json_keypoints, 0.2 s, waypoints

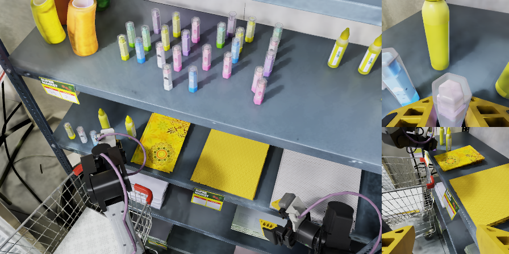R 191 -82 191, 41 84 -35, 90 -44 0, 55. L 389 456 40, 85 37 -36, 40 -92 0, 23. Camera -223 32 1124, 56 13 -82, 23 -97 0
{"right": {"points": [141.4, -183.2, 232.6, 157.2, -65.5, 191.1, 224.8, -98.8, 190.9]}, "left": {"points": [286.8, 411.5, 83.9, 397.9, 436.5, 40.4, 380.7, 475.7, 40.2]}}

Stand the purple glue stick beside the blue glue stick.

{"right": {"points": [141.5, -183.3, 232.6, 156.8, -65.4, 191.2, 225.1, -98.8, 191.0]}, "left": {"points": [288.1, 413.4, 82.6, 396.9, 443.9, 39.2, 383.8, 473.4, 39.0]}}
